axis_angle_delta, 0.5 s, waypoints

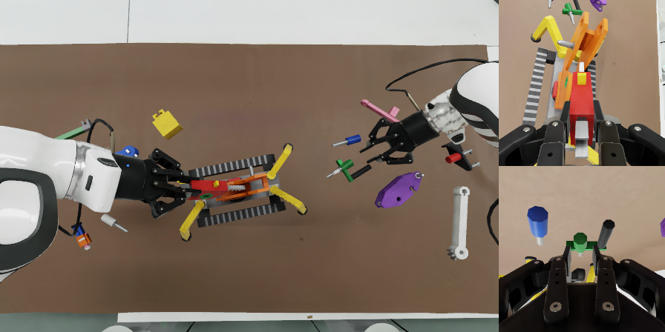R 572 -331 53, -36 60 -71, -86 -52 0, 31. L 481 114 221, -9 -71 -70, -91 -22 34, 25. Camera 462 0 748, 11 0 -99, 0 -100 0

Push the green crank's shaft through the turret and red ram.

right position: -0.6 1.1 -1.4; rotation: 0.90 0.41 0.12 0.1; gripper: 3.1
left position: 0.1 -0.1 0.2; rotation: -0.92 -0.21 0.32 0.5; gripper: 0.0
